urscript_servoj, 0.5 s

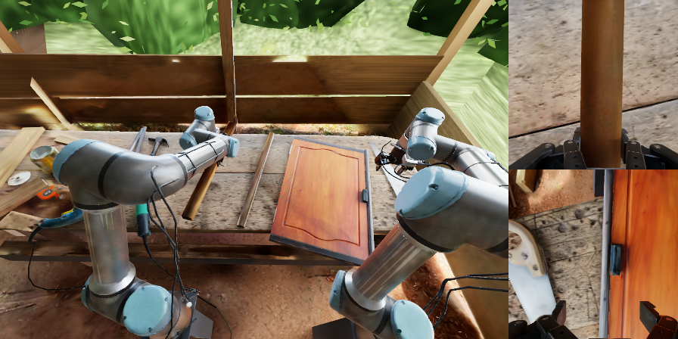R joints 63 -74 96 -112 -90 -16, 577 -508 174, 0 0 -100, 20 98 0, 88. L joints 73 -62 92 -120 -90 -186, 651 304 85, 0 0 -100, -19 -98 0, 46. Camera -61 77 939, 62 2 -78, 5 -100 2
servoj([1.0976, -1.2977, 1.6704, -1.9499, -1.5737, -0.2731]) # right
rq_move(0) # right
servoj([1.2773, -1.0825, 1.6101, -2.1027, -1.5666, -3.2391]) # left
rq_move(121) # left

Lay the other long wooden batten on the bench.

servoj([1.2554, -0.9961, 1.6593, -2.2370, -1.5666, -3.2344]) # left
rq_move(237) # left
